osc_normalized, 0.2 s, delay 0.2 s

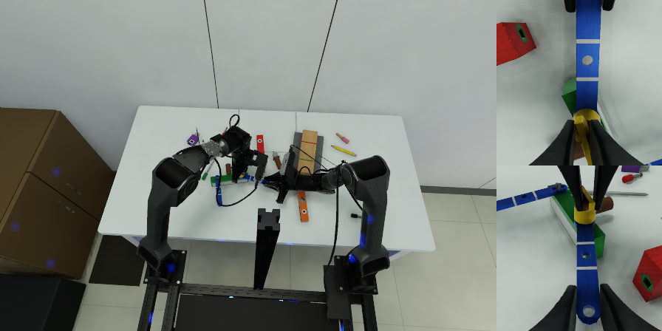R 304 -22 49, 22 86 -46, 97 -25 -1, 18. L 331 73 77, 2 1 -100, -97 25 -1, 11. Camera -179 21 1016, 49 3 -87, 4 -100 -1

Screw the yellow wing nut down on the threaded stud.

[0.000, 0.000, 0.000, 0.003, 0.002, -0.002, 1.00, -0.001, -0.002, 0.001, 0.001, -0.003, -0.222, 0.79]
